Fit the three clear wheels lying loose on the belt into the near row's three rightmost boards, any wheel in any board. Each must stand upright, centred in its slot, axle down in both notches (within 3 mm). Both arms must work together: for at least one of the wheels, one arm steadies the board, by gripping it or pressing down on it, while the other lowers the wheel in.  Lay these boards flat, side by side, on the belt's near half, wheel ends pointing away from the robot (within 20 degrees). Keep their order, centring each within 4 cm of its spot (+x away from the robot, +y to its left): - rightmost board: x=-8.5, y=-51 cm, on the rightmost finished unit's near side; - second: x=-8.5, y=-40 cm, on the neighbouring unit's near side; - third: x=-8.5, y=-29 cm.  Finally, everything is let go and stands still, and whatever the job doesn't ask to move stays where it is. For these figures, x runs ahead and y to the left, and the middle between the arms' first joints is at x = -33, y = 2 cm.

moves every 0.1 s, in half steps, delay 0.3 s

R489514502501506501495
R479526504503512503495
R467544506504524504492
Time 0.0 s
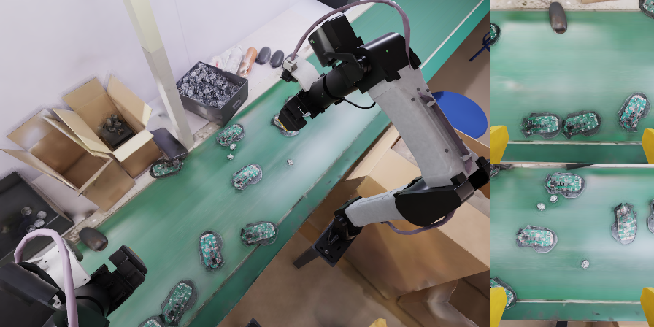C562 R527621354467589531568500573094 L433620256467588535569498572094

R462550506507534504492
R464548506507538504492
R467550509507544504492
R467552512508548506492
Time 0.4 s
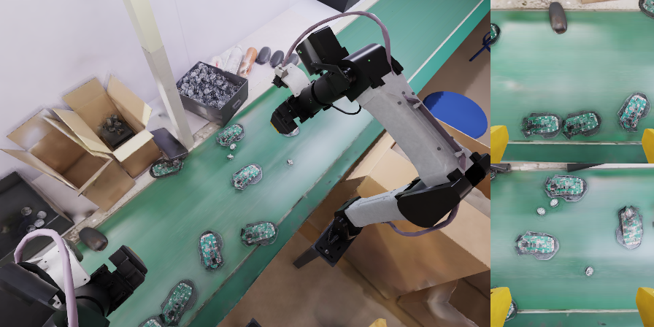C562 R521629355467588534572500570084 L433620256467588535569498572094

R468552513508548506492
R467556517510548505492
R464560520510548505492
R465562519508546503492
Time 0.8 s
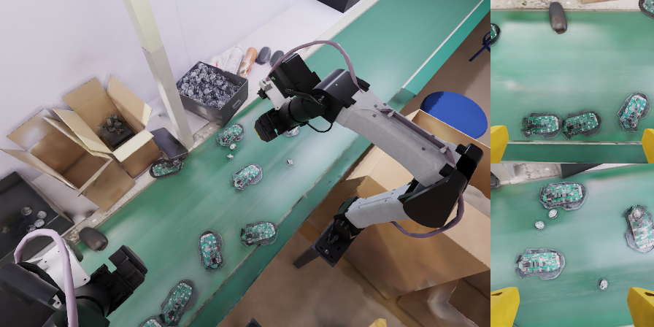C562 R513639356471586542582500557073 L433620256467588535569498572094

R465562519510548502492
R461560520511548503492
R463558519511546503492
R464558520513548502492
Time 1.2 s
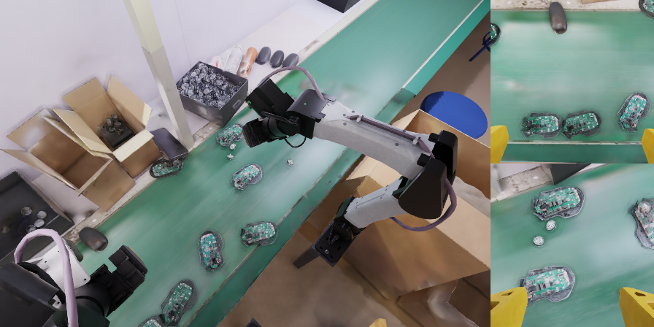C562 R505650358479585549591500540061 L433620256467588535569498572094

R461556520514548503492
R460552521515546505492
R453544525518546508492
R444534528522546509494
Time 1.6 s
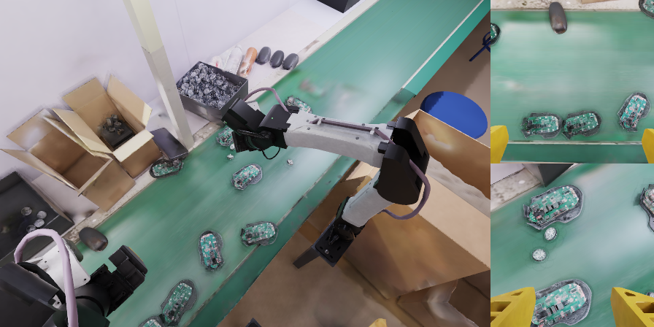C562 R498663359491584554597496522049 L433620256467588535569498572094

R440528529524544511500
R448530527522538512500
R461526526521530511500
R467520523517524509500
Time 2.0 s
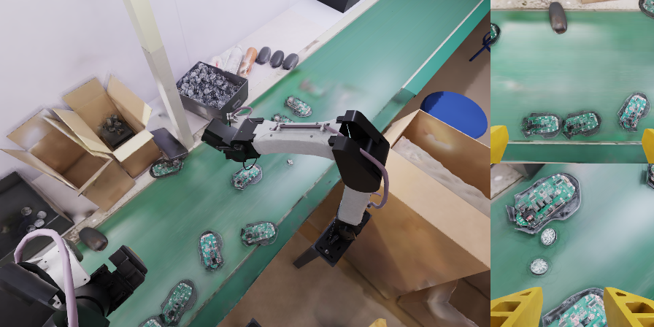C562 R491676360504582558600493503041 L433620256467588535569498572094

R468508522517518509500
R471504519514512509500
R475502518514508509500
R477502516513506507500
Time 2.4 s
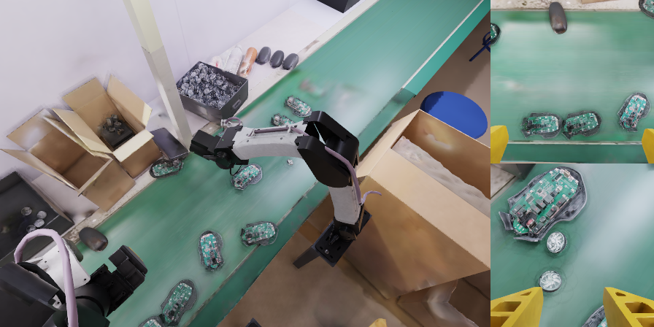C562 R487684362511579560599493491041 L433620256467588535569498572094

R481502512510504505500
R484504512508504503500
R484498512508504503500
R484500512508504503500
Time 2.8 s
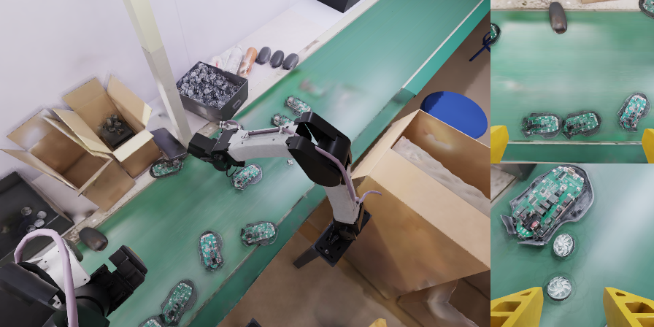C562 R486686363510578561599496489041 L433620256467588535569498572094

R483500514510504505500
R483498514510502505500
R484492512510502505500
R488490511508502503500
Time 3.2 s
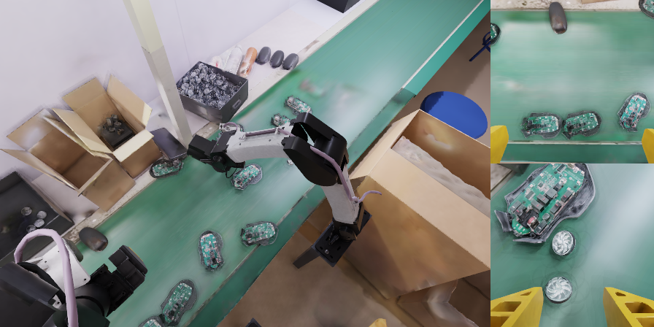C562 R485689363511578561599495488041 L433620256467588535569498572094

R490490510510502502500
R490490510510502502500
R491490508508502500500
R491490508508502500500
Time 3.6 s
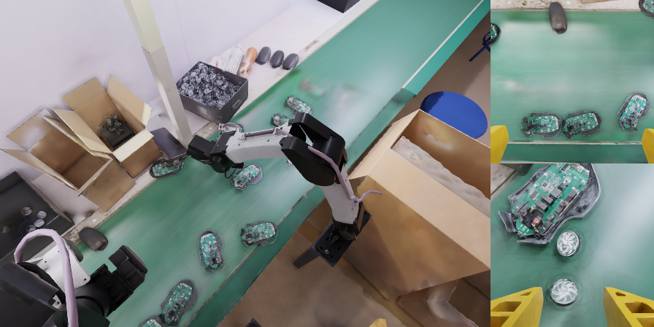C562 R484689364510578561599497488041 L433620256467588535569498572094

R491490508507502502500
R491490508507502502500
R491490508508502500500
R491490508507502502500
R491490508507502502500
R491490508508502500500
R491490508507502502500
R491498508507500502500
R490506507507498502500
R491516503507494499500
R499528499506494495500
R503526497504494493500
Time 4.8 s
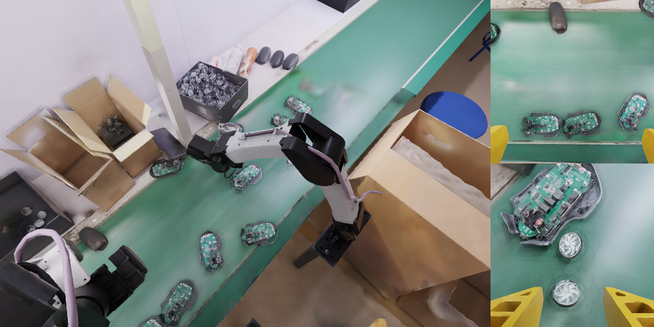C562 R483689364508578563599500488041 L433620256467588535569498572094

R503522497504494493500
R501518499504496496500
R499516499504496496500
R501520499503498494500
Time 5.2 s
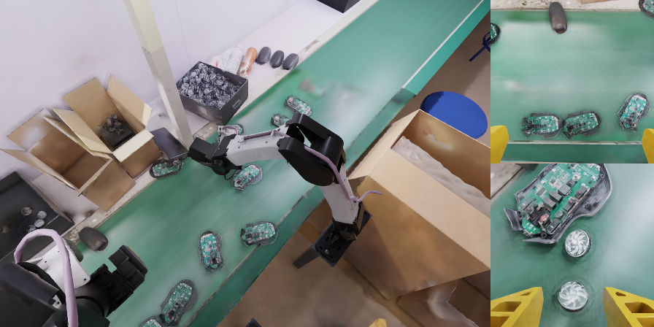C562 R483692364506577563600500491041 L433620256467588535569498572094

R501522499503498494500
R501518499
R501514499
R499510499
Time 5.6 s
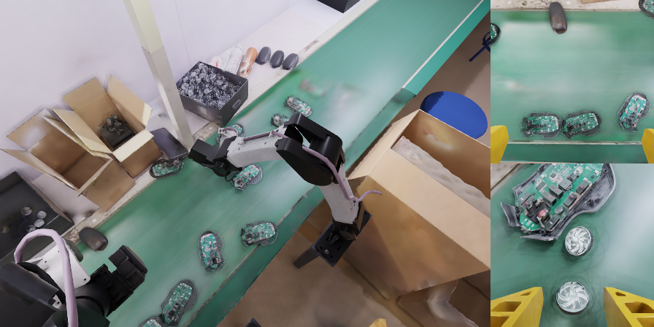C562 R483695364506577563600499492041 L433620256467588535569498572094

R499510499
R499508499
R499506499
R499506499
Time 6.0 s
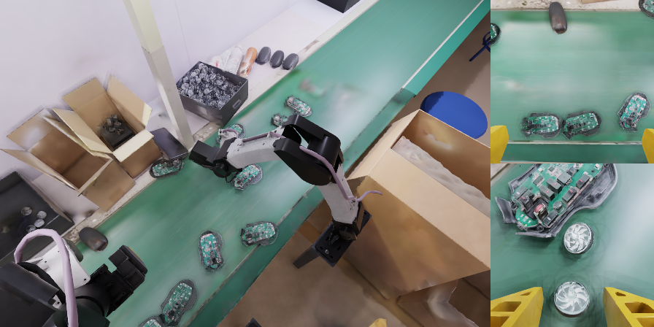C562 R483696364506577563600499492041 L433620256467588535569498572094

R499504499
R499504499
R499504499
R499504499
R499504499
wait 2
R503498503
hold
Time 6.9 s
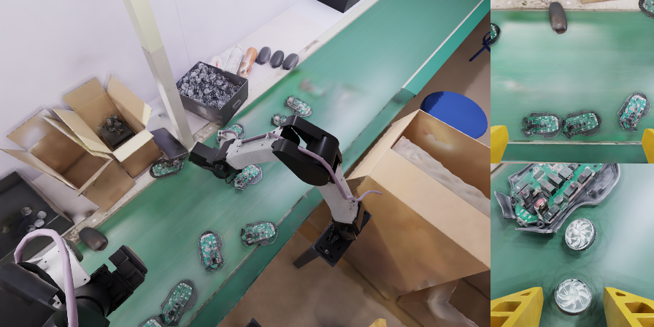C562 R483697364506577563600498493041 L433620256467588535569498572094

hold
hold
hold
R500500500500500500495
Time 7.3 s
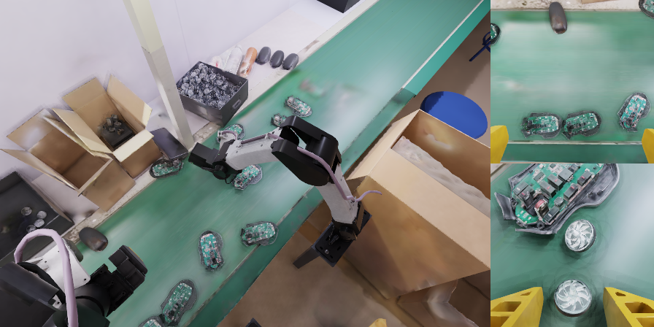C562 R483697364507576564600498492041 L433620256467588535569498572094

R500500500500500500495
R500500500500500500492
R500500500500500500492
R500500500500500500492
R500500500500500500492
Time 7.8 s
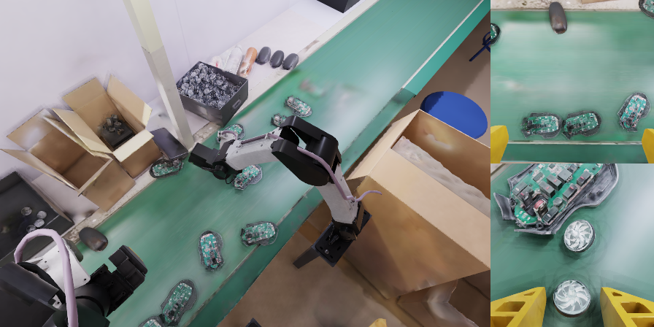C562 R483697364507576565600498492034 L433620256467588535569498572094

R500500500500500500492
R500500500500500500493
R500500500500500500494
R500500500500500500495
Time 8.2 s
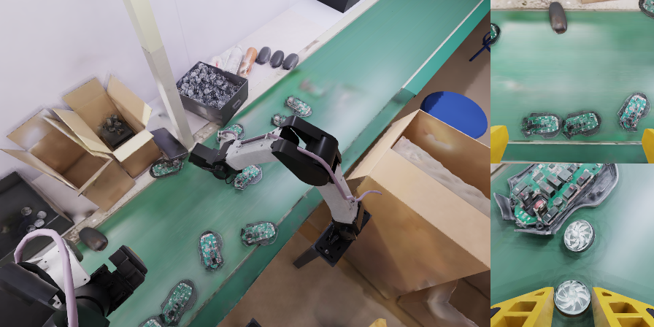C562 R483697364507576565600498492024 L433620256467588535569498572094

R500500500500500500495
R496486501501500504506
R493472504503500509500
R489448505505500514500
R484426507508500520500
R483410494502498520500
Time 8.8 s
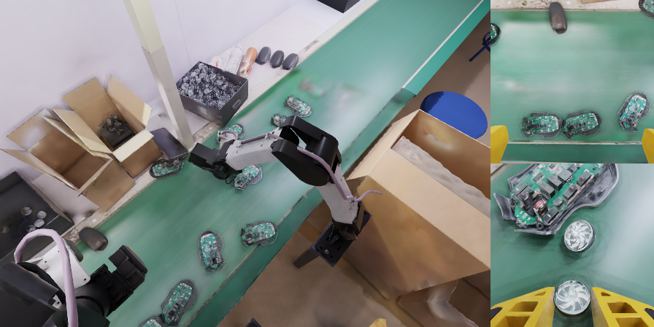C562 R483697364507576565600498492024 L433620256467588535569498572094

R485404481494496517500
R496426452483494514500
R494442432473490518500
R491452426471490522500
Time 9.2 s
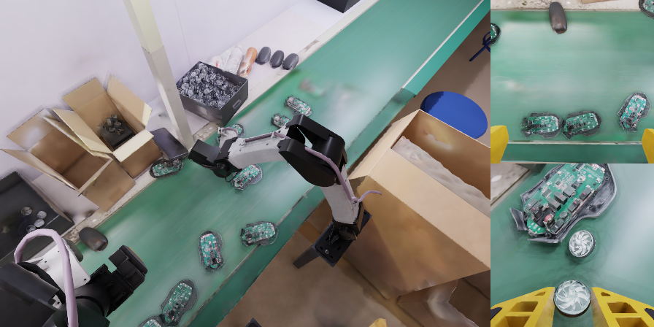C562 R484690363505576565600500493024 L433620256467588535569498572094

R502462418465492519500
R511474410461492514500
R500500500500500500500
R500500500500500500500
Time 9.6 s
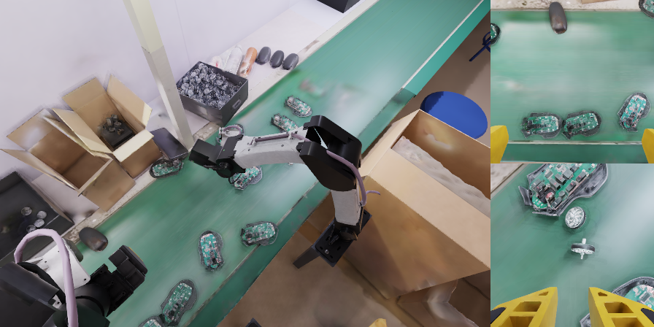C562 R485684353500583555600501499020 L433620256467588534569498572094

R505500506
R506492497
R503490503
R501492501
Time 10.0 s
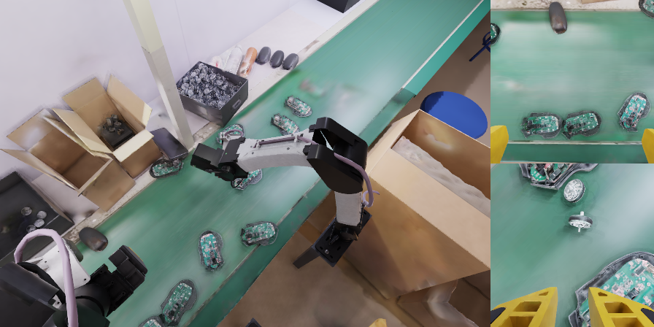C562 R485685349499585552600500500020 L433620256467588534569498572094

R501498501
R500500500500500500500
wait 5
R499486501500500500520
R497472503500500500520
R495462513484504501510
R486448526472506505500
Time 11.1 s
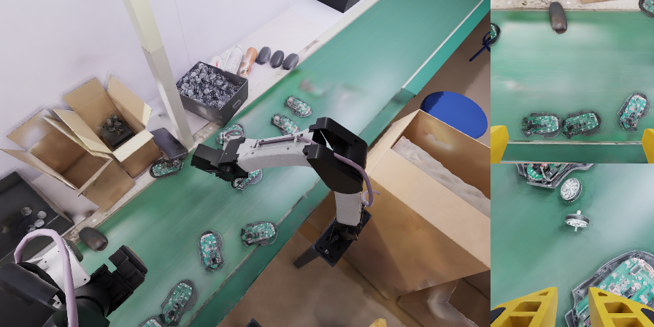C562 R485685349500585552600500500030 L433620256467588534569498572094

R478456535460510513500
R486478538452512513500
R491494528446510513500
R488496522444508514500
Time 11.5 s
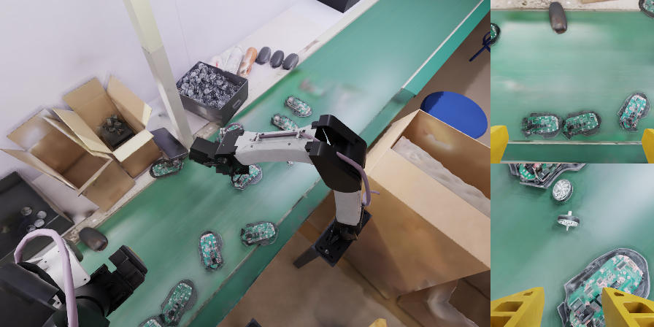C562 R486680352504590543600496498039 L433620256467588534569498572094

R484490521444508517500
R482488522446508518500
R482488522446510521500
R482488522446510521500
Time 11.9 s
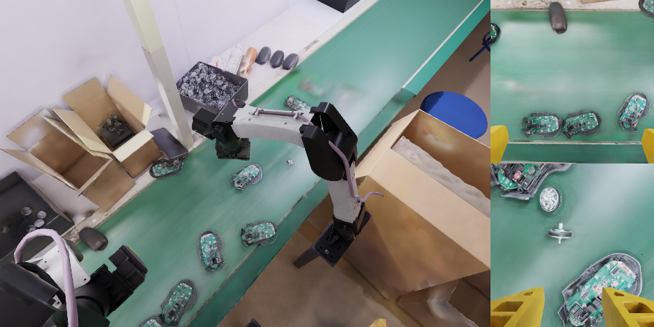C562 R489681357508598518599494491039 L433620256467588534569498572094

R478500523448508521500
R475510523455508523500
R475512515467506520500
R477508508478504518500
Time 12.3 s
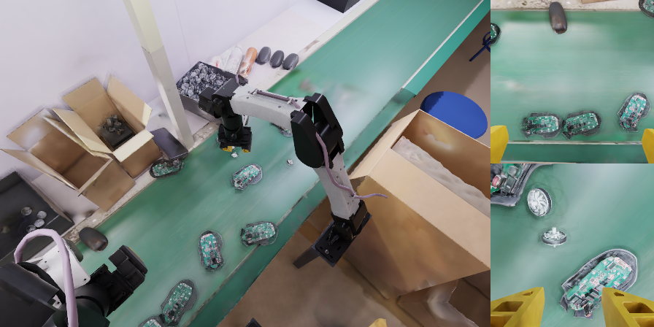C562 R490681362506599490599493486039 L433620256467588534569498572094

R476502504488502517500
R480502505493502513500
R484502507494502511500
R484506509495504510500
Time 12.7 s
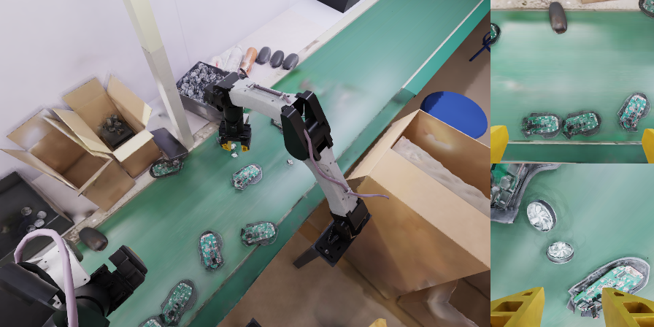C562 R488686364502598478599494485039 L433620256467588534569498572094

R484500509497504511500
R486502508497504511500
R486504508495504510500
R490504504494504508500
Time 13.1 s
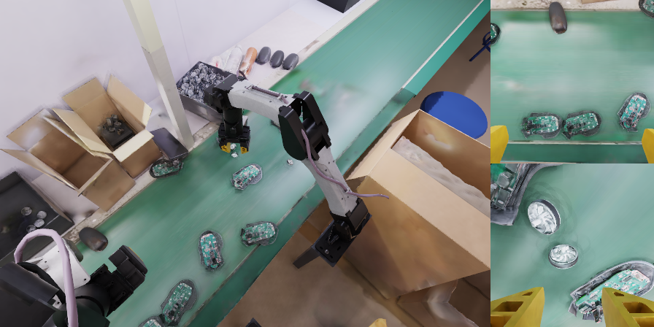C562 R488688364502597477599495486039 L433620256467588534569498572094

R493502504494504505500
R493496504496504507500
R493494504496504507500
R493492504497504508500
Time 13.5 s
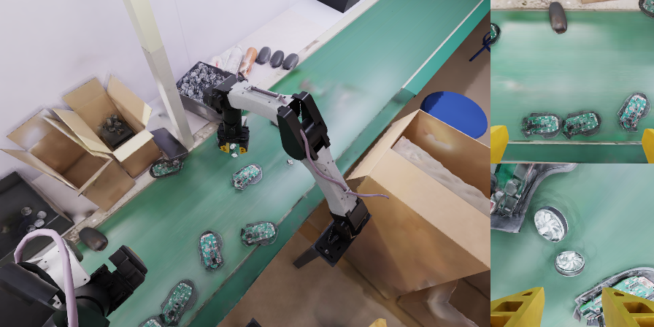C562 R487690364501597478599495486039 L433620256467588534569498572094

R493492504497504508500
R493494504496504507500
R496492501496504507500
R494492503496504507500
R496492501496504507500
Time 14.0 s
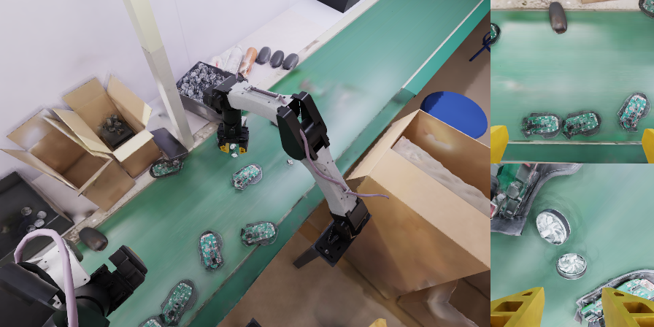C562 R487690364501598478599496486039 L433620256467588534569498572094

R496492501496504507500
R496492501496504507500
R496492501496504507500
R496492501496504507500
R496492501496504507500
R497494503497504506500
R497494503
R496494501
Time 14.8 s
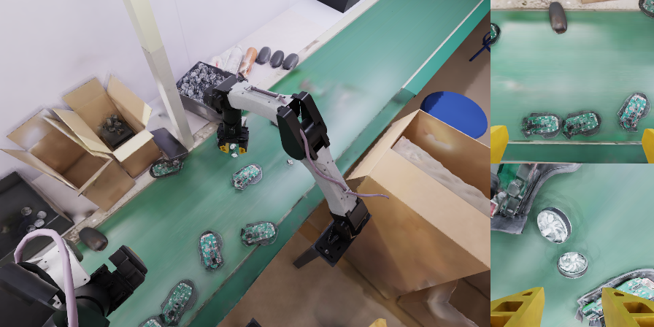C562 R486690364499597476599497485039 L433620256467588534569498572094

R497494500
R499494501
R499494501
R499494501
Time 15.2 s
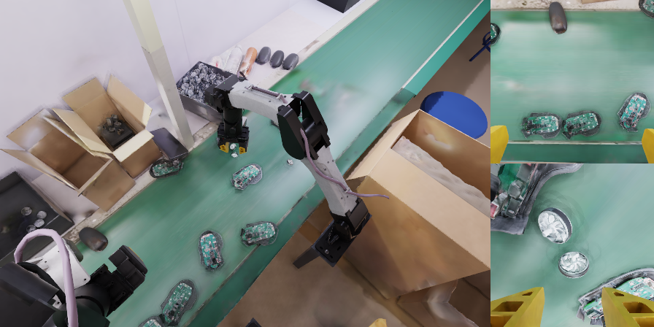C562 R486690364498597475599498484039 L433620256467588534569498572094

R499494501
R499494501
R499494501
R499494501
R499494501506496500500
R500492503513494499500
R503490500526486498500
R507480499537480495500
R507468499547474494500
R504464496551470493500
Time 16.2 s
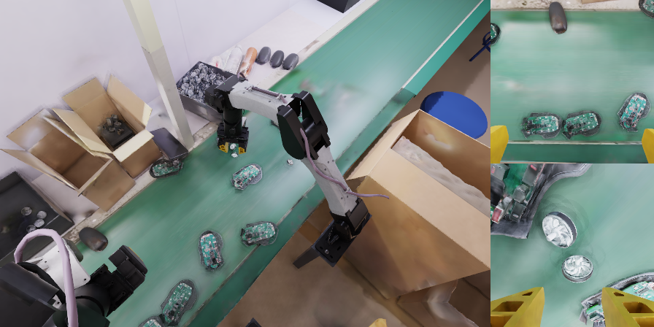C562 R486692365497598478599499485039 L433620256467588534569498572094

R509468497553470492500
R514472500553472492500
R517472503553472492500
R517470503553472495500
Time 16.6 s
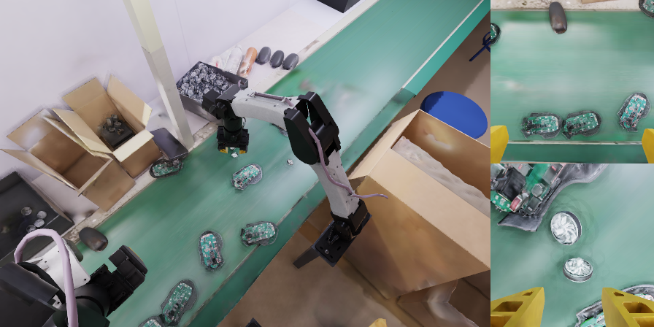C562 R485689364497600501600503498039 L433620256467588534569498572094

R515468505554472496500
R516470502554472496500
R516470502552472497500
R516470499552474497500
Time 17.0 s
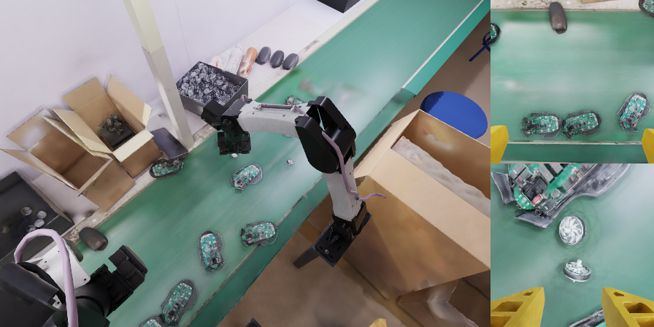C562 R486688364493597525599504512039 L433620256467588534569498572094

R516474499551474499500
R514476500550474500500
R513492502537482495500
R511506500524488491500
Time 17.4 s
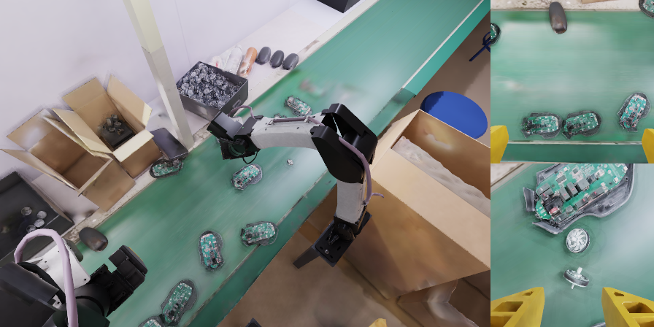C562 R486685364482586547596506526039 L433620256467588534569498572094

R506510500516494491500
R503512500513496493500
R501516499510496493500
R504518496507498493500
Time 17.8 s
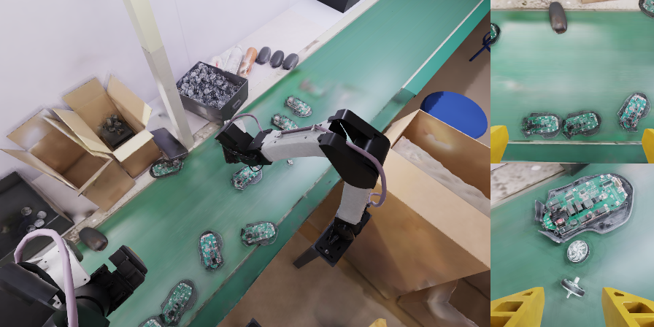C562 R487686365476579557594503534039 L433620256467588534569498572094

R504524496505498490500
R503528494505500490500
R503526494503500492500
R504520496503500492500
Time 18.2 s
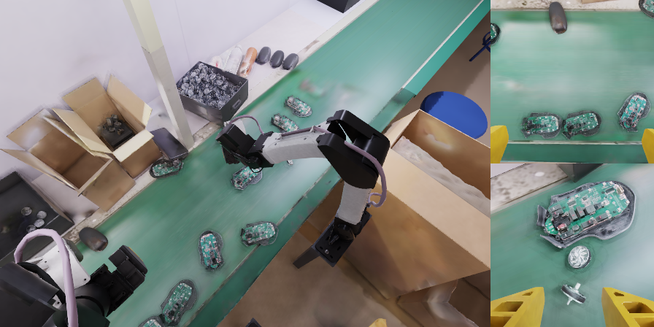C562 R486686366475576559593503536039 L433620256467588534569498572094

R504514496503500492500
R503514494504500493500
R504512496504500493500
R504512496504500493500
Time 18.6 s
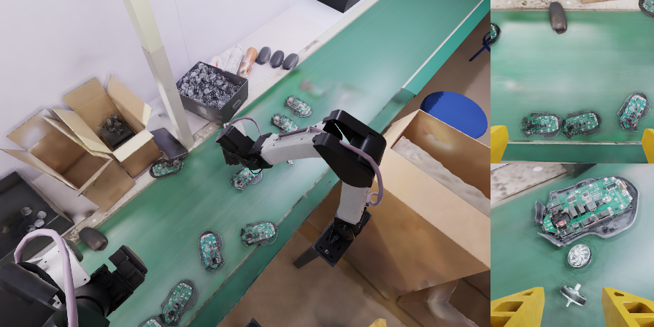C562 R486688366475577559593502536039 L433620256467588534569498572094

R506514495503500492500
R506512495503500492500
R506512495503500492500
R506512495503500492500
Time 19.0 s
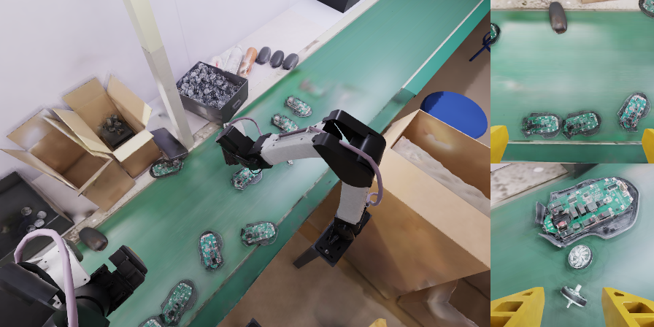C562 R486688366475576559593503536039 L433620256467588534569498572094

R506512495503500492500
R506512495503500492500
R506512495502500493500
R504508496
R503506497
R503504497
R503504497
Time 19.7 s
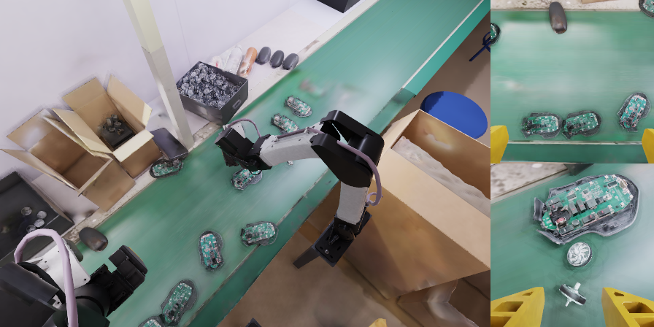C562 R486689366477576560593500536039 L433620256467588534569498572094

R501502499
R501504499
R501504499
R501502499
R501502499
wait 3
R503500497494504497500
R503500497490506495500
R494488503480514497500
R480472511473522501500
R471462513467528506500
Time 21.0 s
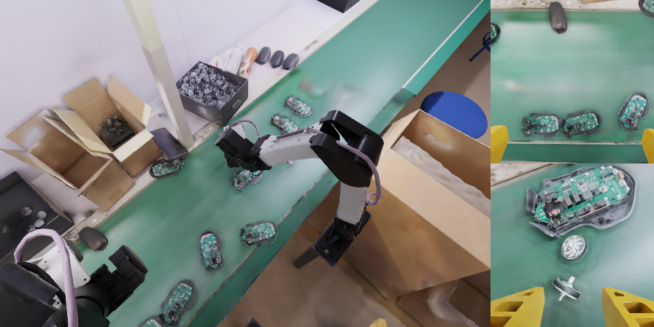C562 R490692364482580557593495536039 L433620256467588534569498572094

R470466512463530510500
R474472513461534512500
R477474513459534511500
R476476509459534514500
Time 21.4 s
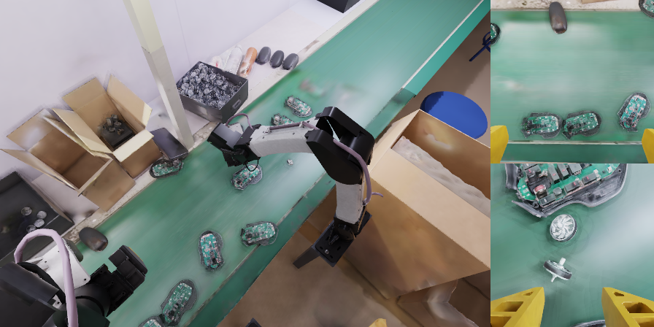C562 R490689363496590543595490528039 L433620256467588534569498572094

R476476509459534514500
R476476506457536516500
R476478506457536516500
R476478506456536517500
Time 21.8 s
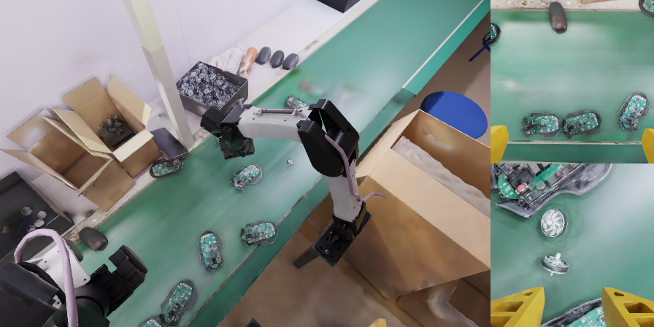C562 R490687363505597522598491515039 L433620256467588534569498572094

R476478504456534517500
R476480504454534518500
R474482502454534518500
R473498506467528517500
